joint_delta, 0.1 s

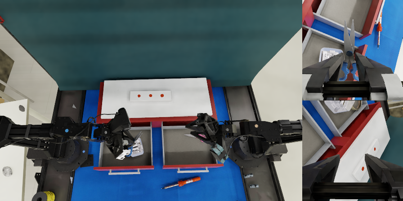R joints 0 -35 36 -11 39 -56, 29 -130 291, 14 77 -63, 42 53 74, 41. L joints 0 -24 25 -1 49 -25, -7 104 285, 0 -65 -76, -90 -33 28, 17. Camera -158 30 1012, 41 0 -91, -2 -100 0

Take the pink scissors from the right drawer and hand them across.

R494512517500533400501 L497504508503562458485
